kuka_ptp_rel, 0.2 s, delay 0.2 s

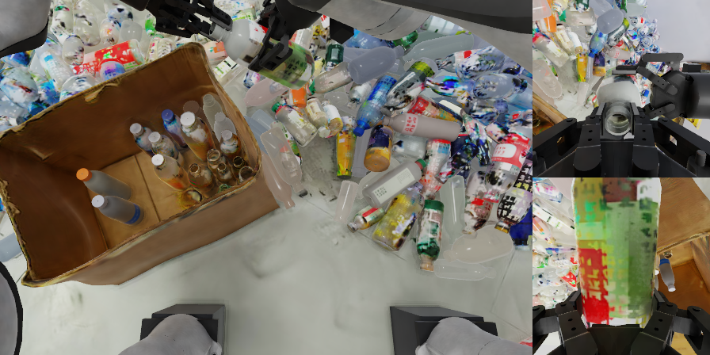R joints 26 17 6 -104 38 134 55, 553 132 480, 1 56 -83, -100 3 0, 67. L joints -5 8 14 -110 -53 96 -16, 557 197 527, -8 -79 -61, -1 -61 79, 26. Camera 172 104 938, 29 2 -96, 1 -100 -1

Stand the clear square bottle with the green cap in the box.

R: PTP_REL {A1 -0.03, A2 0.10, A3 0.03, A4 0.16, A5 -0.19, A6 -0.15, A7 0.00}
R: GRIP(85.0)
L: GRIP(0.3)
